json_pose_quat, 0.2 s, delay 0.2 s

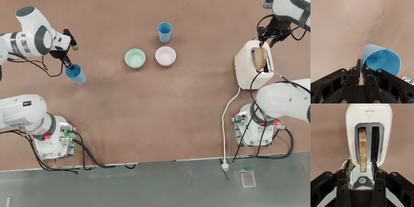R 278 -543 271, -21 0 -98, -8 -100 2, 39. L 297 411 141, -13 -8 -99, -85 -50 15, 3. Camera -220 -9 1079, 29 -1 -96, -6 -100 -1
{"right": {"position": [0.278, -0.543, 0.271], "rotation": [0.004, 0.994, -0.039, -0.104], "gripper": 0.039}, "left": {"position": [0.297, 0.411, 0.141], "rotation": [0.068, 0.866, -0.493, -0.038], "gripper": 0.003}}

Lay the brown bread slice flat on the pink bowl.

{"right": {"position": [0.264, -0.547, 0.276], "rotation": [-0.004, 0.994, -0.022, -0.104], "gripper": 0.040}, "left": {"gripper": 0.000}}
